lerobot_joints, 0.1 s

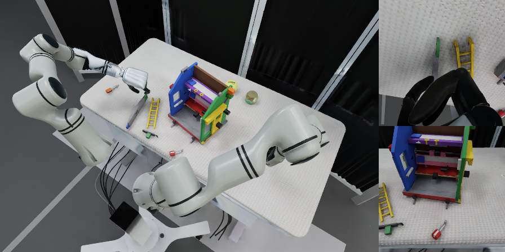R joints 68 -49 -14 -71 -1 -43 61, 413 -287 164, 55 82 -16, 15 -28 -95, 27, tips -16 97 110, -32 120 134, -29 87 77, -41 86 60, -60 81 54. L joints -34 -72 -12 -52 -31 -67 -202, 377 290 89, -13 -11 -99, 32 -95 6, 26, tips 16 94 111, 41 116 138, 36 84 80, 48 85 63, 64 81 53. Camera -136 -338 976, 46 31 -83, 57 -82 0
{"right_j1.pos": 68.4, "right_j2.pos": -48.7, "right_j3.pos": -13.7, "right_j4.pos": -71.3, "right_j5.pos": -1.2, "right_j6.pos": -42.5, "right_j7.pos": 61.1, "right_grip.pos": 26, "right_thumb_x.pos": -16.2, "right_thumb_y.pos": 96.5, "right_thumb_z.pos": 109.9, "right_index_x.pos": -32.4, "right_index_y.pos": 120.2, "right_index_z.pos": 133.8, "right_middle_x.pos": -28.6, "right_middle_y.pos": 86.8, "right_middle_z.pos": 77.4, "right_ring_x.pos": -40.9, "right_ring_y.pos": 86.2, "right_ring_z.pos": 60.0, "right_little_x.pos": -59.8, "right_little_y.pos": 80.8, "right_little_z.pos": 54.2, "left_j1.pos": -34.1, "left_j2.pos": -71.7, "left_j3.pos": -12.5, "left_j4.pos": -51.5, "left_j5.pos": -31.2, "left_j6.pos": -67.3, "left_j7.pos": -201.9, "left_grip.pos": 25, "left_thumb_x.pos": 16.5, "left_thumb_y.pos": 94.4, "left_thumb_z.pos": 111.2, "left_index_x.pos": 41.4, "left_index_y.pos": 115.7, "left_index_z.pos": 137.6, "left_middle_x.pos": 35.6, "left_middle_y.pos": 84.5, "left_middle_z.pos": 80.5, "left_ring_x.pos": 48.5, "left_ring_y.pos": 85.2, "left_ring_z.pos": 63.2, "left_little_x.pos": 64.0, "left_little_y.pos": 80.8, "left_little_z.pos": 53.0}

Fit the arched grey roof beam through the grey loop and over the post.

{"right_j1.pos": 68.4, "right_j2.pos": -48.7, "right_j3.pos": -13.7, "right_j4.pos": -71.3, "right_j5.pos": -1.2, "right_j6.pos": -42.5, "right_j7.pos": 61.1, "right_grip.pos": 33, "right_thumb_x.pos": -16.0, "right_thumb_y.pos": 96.9, "right_thumb_z.pos": 109.3, "right_index_x.pos": -32.3, "right_index_y.pos": 119.4, "right_index_z.pos": 133.6, "right_middle_x.pos": -28.6, "right_middle_y.pos": 86.8, "right_middle_z.pos": 77.3, "right_ring_x.pos": -40.9, "right_ring_y.pos": 86.2, "right_ring_z.pos": 60.0, "right_little_x.pos": -59.8, "right_little_y.pos": 80.8, "right_little_z.pos": 54.3, "left_j1.pos": -33.1, "left_j2.pos": -71.1, "left_j3.pos": -12.1, "left_j4.pos": -53.8, "left_j5.pos": -30.2, "left_j6.pos": -66.1, "left_j7.pos": -199.0, "left_grip.pos": 30, "left_thumb_x.pos": 16.4, "left_thumb_y.pos": 94.4, "left_thumb_z.pos": 111.1, "left_index_x.pos": 41.4, "left_index_y.pos": 115.4, "left_index_z.pos": 137.5, "left_middle_x.pos": 35.6, "left_middle_y.pos": 84.5, "left_middle_z.pos": 80.5, "left_ring_x.pos": 48.5, "left_ring_y.pos": 85.2, "left_ring_z.pos": 63.2, "left_little_x.pos": 64.1, "left_little_y.pos": 80.8, "left_little_z.pos": 53.1}
